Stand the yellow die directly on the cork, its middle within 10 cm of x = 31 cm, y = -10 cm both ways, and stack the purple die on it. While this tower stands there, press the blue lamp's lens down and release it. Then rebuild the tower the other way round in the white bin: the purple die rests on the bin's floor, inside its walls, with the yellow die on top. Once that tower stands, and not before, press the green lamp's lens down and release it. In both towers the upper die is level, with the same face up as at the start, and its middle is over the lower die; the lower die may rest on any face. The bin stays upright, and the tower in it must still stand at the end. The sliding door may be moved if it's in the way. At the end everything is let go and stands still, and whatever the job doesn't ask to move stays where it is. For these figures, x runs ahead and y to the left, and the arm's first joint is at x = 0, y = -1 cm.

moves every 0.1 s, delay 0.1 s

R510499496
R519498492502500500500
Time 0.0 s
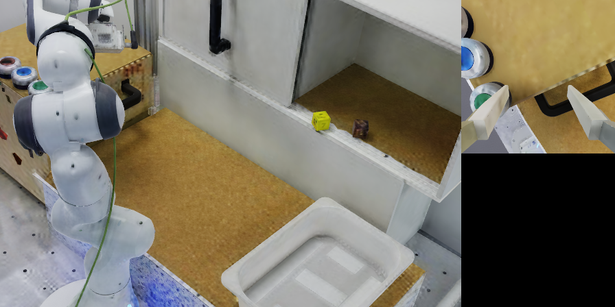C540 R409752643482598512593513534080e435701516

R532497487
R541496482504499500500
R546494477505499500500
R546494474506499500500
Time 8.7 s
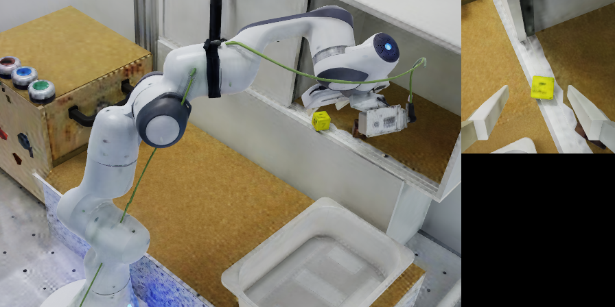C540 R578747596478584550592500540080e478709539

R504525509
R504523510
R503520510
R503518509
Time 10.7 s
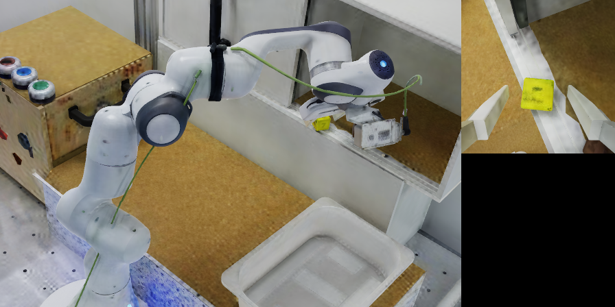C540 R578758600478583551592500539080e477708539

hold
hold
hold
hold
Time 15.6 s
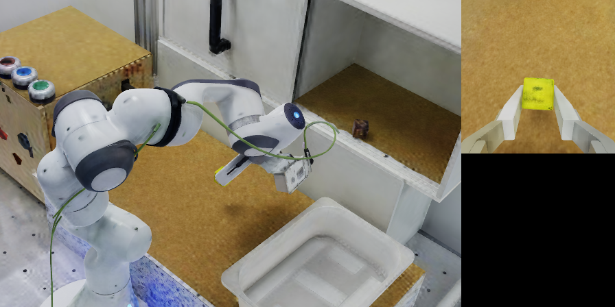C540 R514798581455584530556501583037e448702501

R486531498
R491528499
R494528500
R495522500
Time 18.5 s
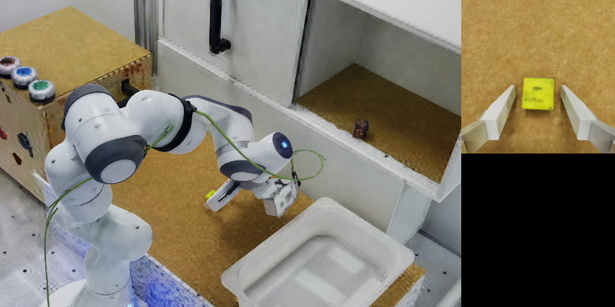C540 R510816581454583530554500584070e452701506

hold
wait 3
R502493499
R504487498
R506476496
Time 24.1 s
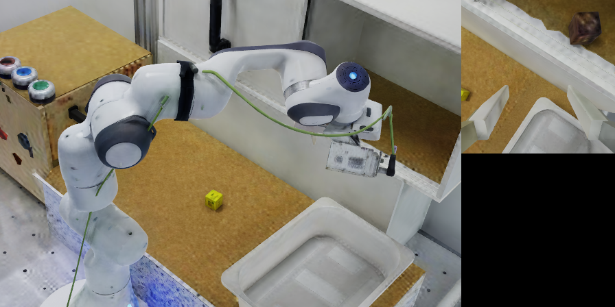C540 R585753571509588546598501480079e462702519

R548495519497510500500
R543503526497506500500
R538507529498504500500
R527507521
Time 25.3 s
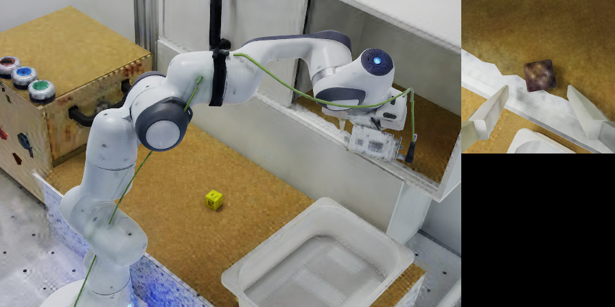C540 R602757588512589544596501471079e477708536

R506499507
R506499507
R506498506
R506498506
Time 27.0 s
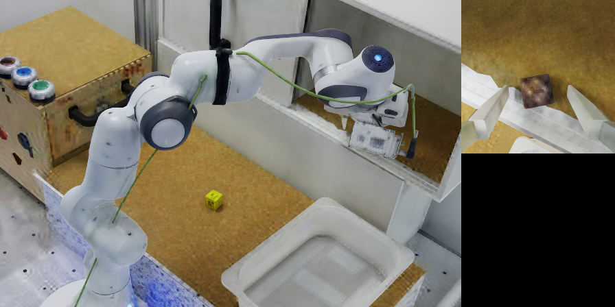C540 R604758592513589544596500471079e479709538

R500500500499499500460
R500500500499499500460
R499500499499500500460
R499501499500500500462
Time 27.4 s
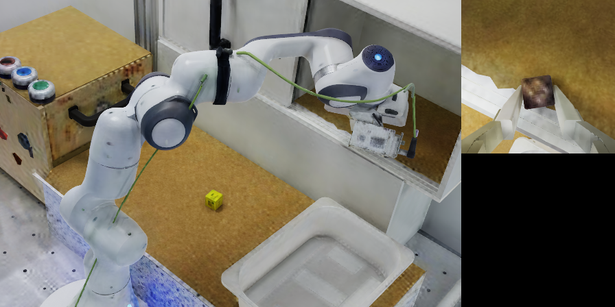C540 R605758592513589544596500471039e479709538

R499501498500500500463
R499501498500500500463
R499501499
R499501499
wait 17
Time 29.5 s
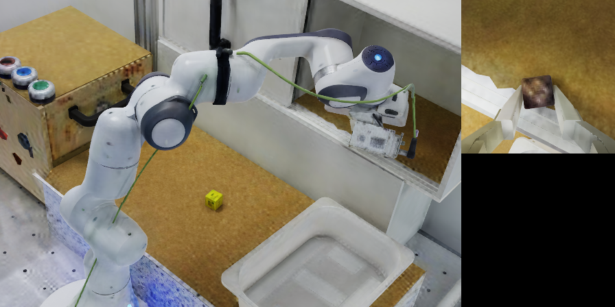C540 R605758592514589544596500471039e479709538

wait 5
R499494500
R499487500
R497482498
R495477496499498501490
R487476487500497501490
R480476478500495500490
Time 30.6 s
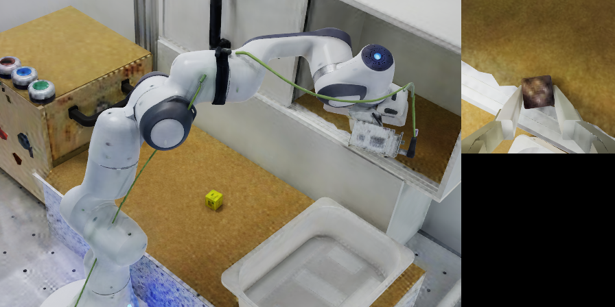C540 R603757591513589543596500472039e478709537

R473479470501494500490
R467483465501493500490
R462487464502492500490
R459490465502491500490
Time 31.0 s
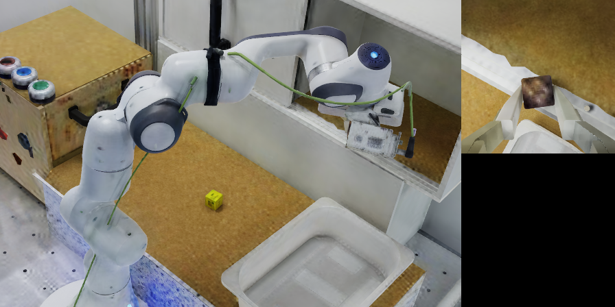C540 R598754583511590542597499476038e473706532

R456493469503489500490
R454495472503488501490
R452498478503486500490
R451500481502485500490
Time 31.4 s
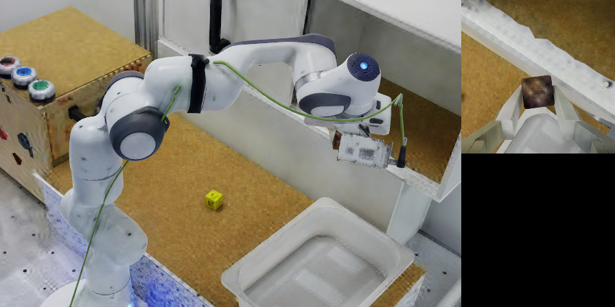C540 R586754573506590543599500486038e465702522

R450503487502484500490
R450504491502484500490
R451506496503483500490
R452508499503483500490
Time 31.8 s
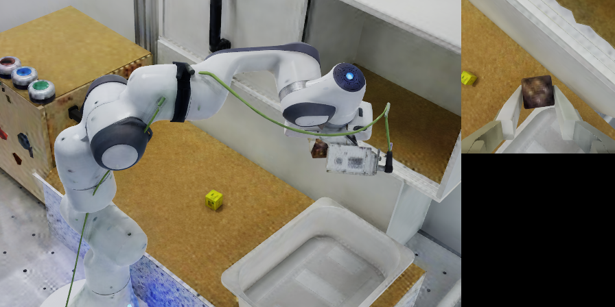C540 R571759569498590543600501503038e456701513

R453509502503483500490
R455510504502483499490
R456511506502482499490
R457510507502482499490
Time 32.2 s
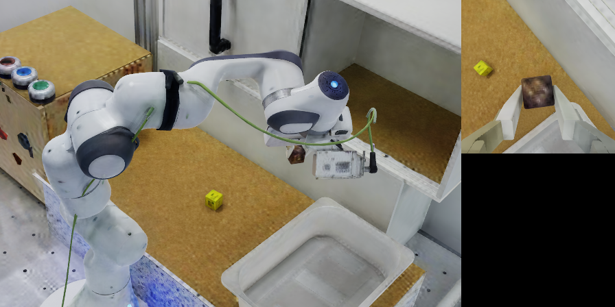C540 R559764571491590542598501519038e450701508

R458510507503483500490
R459510507503483500490
R459510506503483500490
R459510506503483500490
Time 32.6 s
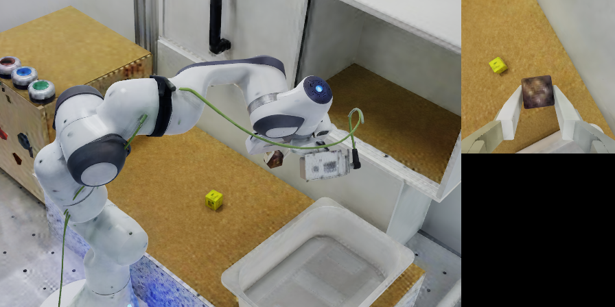C540 R544772574482590540592501539038e445702503

R459509506503483500490
R460509506503483500490
R460509506503483500490
R461509506503483500490
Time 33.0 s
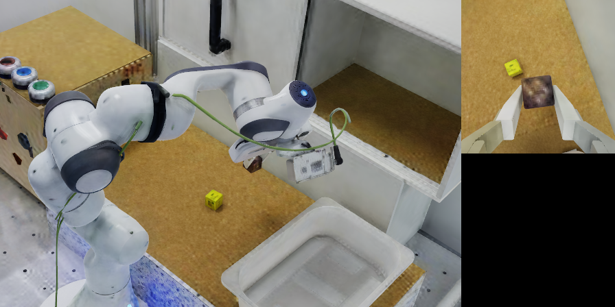C540 R531779577475590536584502555038e442703499

R461509506503484500490
R462509506503484500490
R465512506503485500490
R468516506503486500490
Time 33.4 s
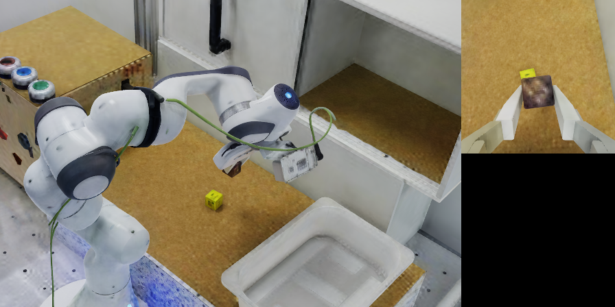C540 R520784579469590531574502567038e440704496

R475522505503488499490
R483526506503491499490
R493518505503495499490
R500516505503498499490
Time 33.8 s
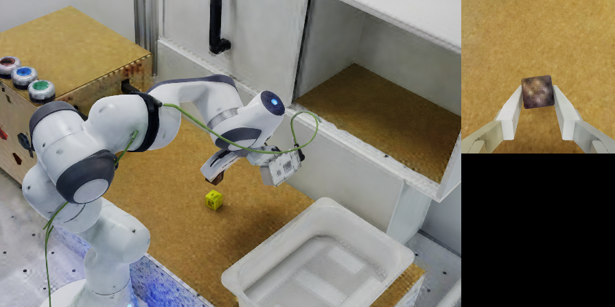C540 R509795580464590526563503577038e439704494

R506514504504500499490
R509514504504501499490
R510508504503501499490
R512506505503502500490
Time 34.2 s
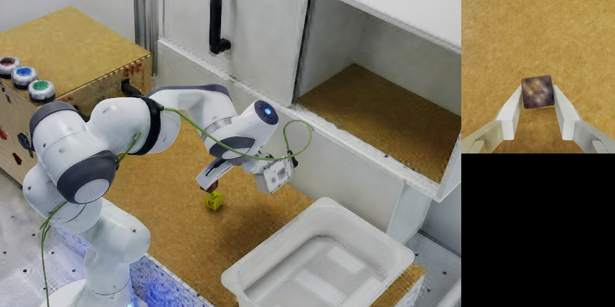C540 R507801579464590526562502579038e439704494

R513505505503502500490
R515504506503502500490
R515503506503502500490
R514502506503503500490
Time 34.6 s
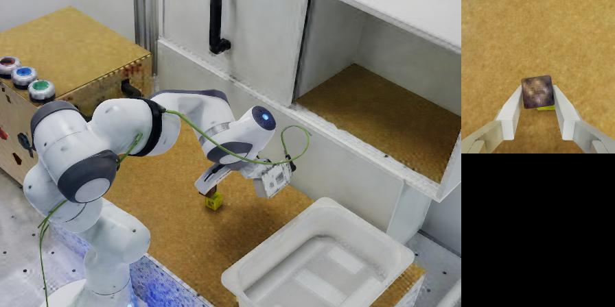C540 R506805579464590525561502579038e440704495

R514502506503503500490
R514501506503503501490
R514500507503502501490
R514500507503502501490
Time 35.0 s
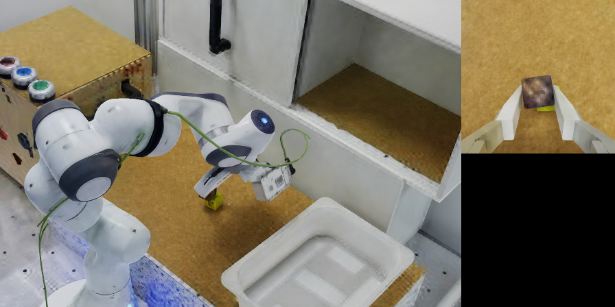C540 R506807579465590525561502579038e440704495

R515499507503503501490
R515499507503503501490
R514499507503503501490
R514499507503503501490
R514499507503503501490
R514499507503503501490
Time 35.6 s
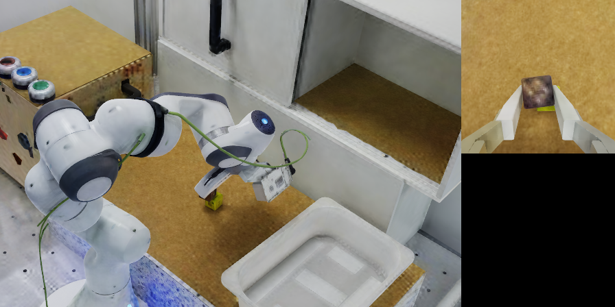C540 R506807579465590526561501579038e440704495

R513499506502503501490
R512499506502503501490
R511498506
R508499504
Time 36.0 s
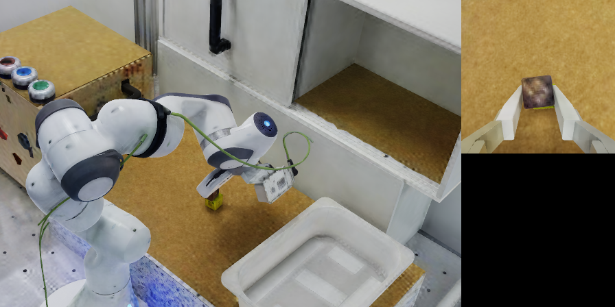C540 R508807580465589528563500578038e441704496

R505499503
R503499502
R501499501
hold
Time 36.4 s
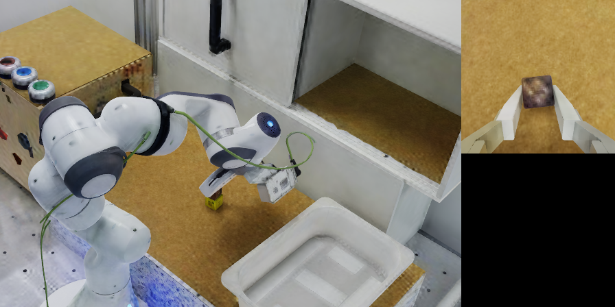C540 R510807581465589529563500577038e443703497

hold
hold
R499498500500500500527
R499498500500500500527
R499498500500500500523
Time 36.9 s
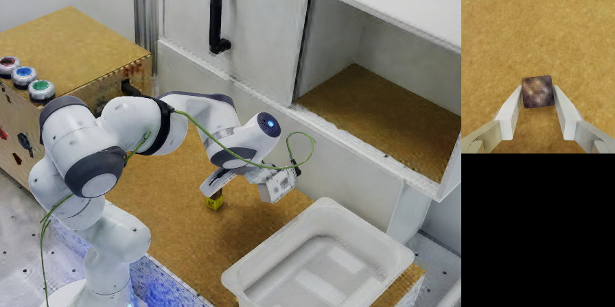C540 R510808581465589528563500577060e443703498

R499497500
R499495501
R499495501
R499495501
R500488499
R501482498
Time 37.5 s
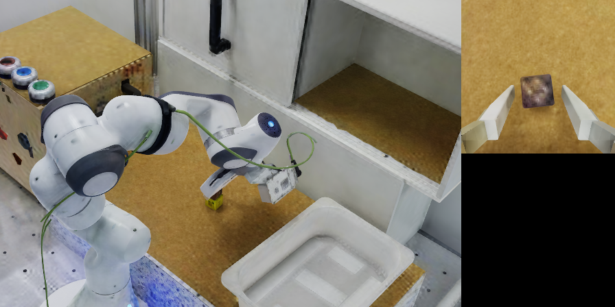C540 R510808581465589528563500577063e443703498

R502470496
R502460493
R498452493
R494449492
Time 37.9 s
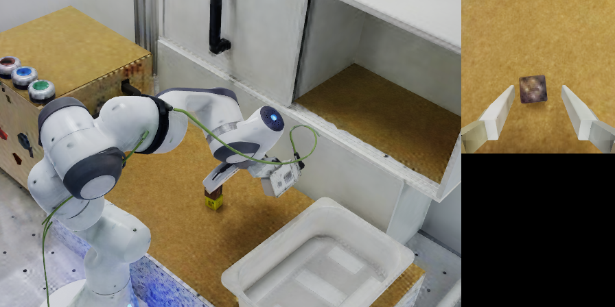C540 R512801581465589530563498578063e442704496

R483453496496501499500
R474458499494501498500
R465466502493501497500
R460473504493502496500
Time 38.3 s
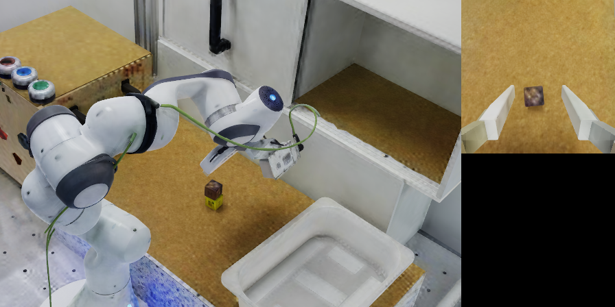C540 R507785584465589530562497579063e437706491

R458477505493502496500
R456480506493502496500
R455482506493502497460
R454483507494503497460
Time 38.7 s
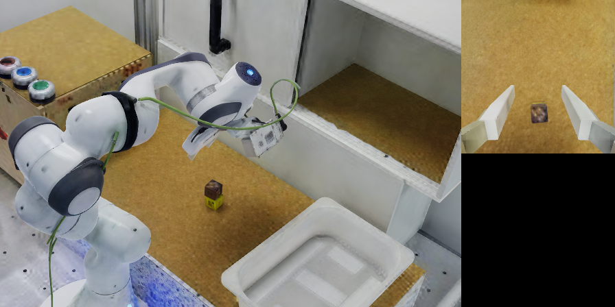C540 R496777589469591527561498579050e432708487

R454483508494503497460
R453483509495503497471
R453482510495503498484
R453482510495503498500
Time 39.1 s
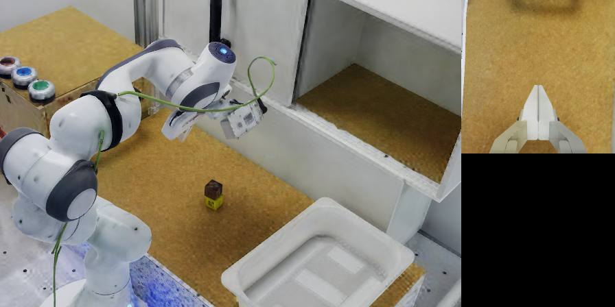C540 R483772594473593523561498579000e428711484

R455482511495503498500
R456481511495504498500
R456480512495504498500
R456480512495504498500
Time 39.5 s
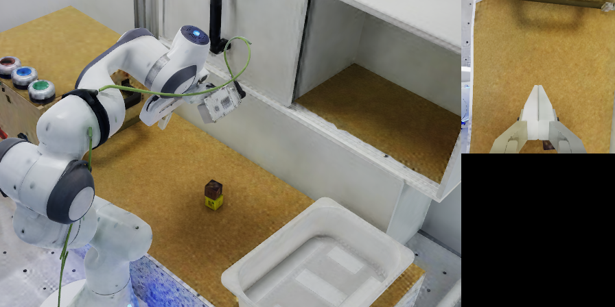C540 R470766599475595522561498579000e427712482

R456481513495503498500
R457482513495503497500
R457483513494503497500
R457484514494503497500
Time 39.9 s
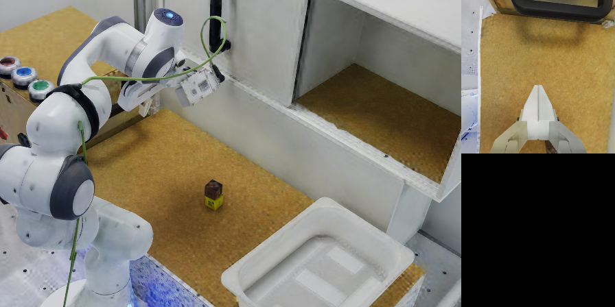C540 R459761604478595520561497579000e426712482

R457485515494504498500
R458486516493504498500
R458487517493504498500
R458488519493503498500
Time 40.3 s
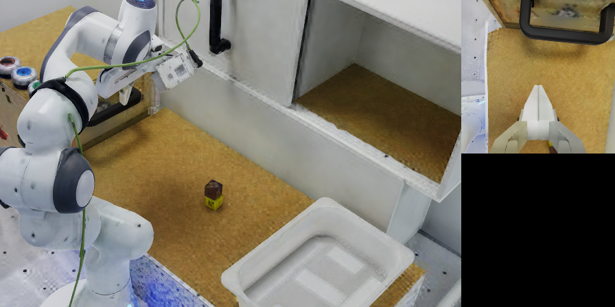C540 R446756608482597519561496579000e425712483

R457489520493503498500
R457490520493503498500
R457490520492503498500
R457491520492503498500
